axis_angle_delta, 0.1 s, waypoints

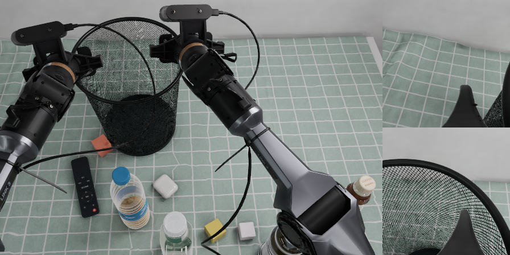R 558 20 278, 85 19 -49, 15 -98 -12, 51. L 521 241 272, 84 12 -52, 17 -98 6, 53. Camera 15 15 813, 53 -2 -85, -3 -100 0

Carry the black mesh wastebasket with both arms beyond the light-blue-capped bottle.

right position: -4.9 -0.5 5.5; rotation: 0.59 0.52 0.62 0.7; gripper: 5.8
left position: -4.5 -1.0 6.2; rotation: -0.65 -0.63 -0.43 1.0; gripper: 5.8
